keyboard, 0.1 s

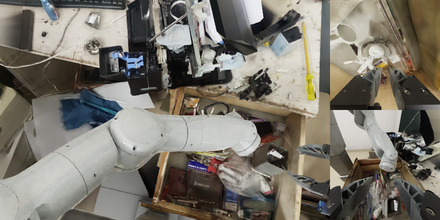R 317 652 81, -79 47 39, 44 -1 90, 55. L 110 924 239, -33 90 29, -65 0 -76, 13. Camera 786, 0 95 31, 100 0 0

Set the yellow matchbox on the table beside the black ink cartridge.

L> d2 s1 x1
